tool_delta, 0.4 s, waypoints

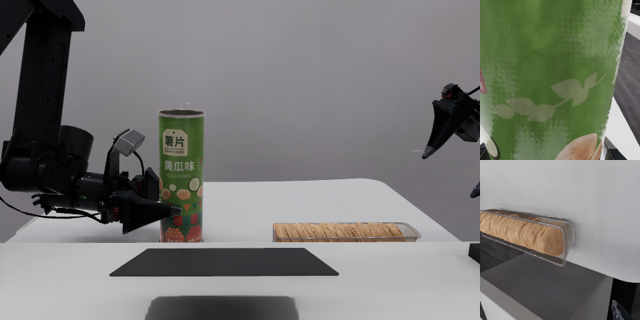R 292 138 510, -60 80 0, 80 60 1, 87. L -96 199 556, 99 11 -2, -2 3 -100, 69. Camera 267, 0 23 97, 100 0 0

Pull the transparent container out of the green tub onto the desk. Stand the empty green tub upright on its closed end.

R500500500500500500501 L499500499501499499519
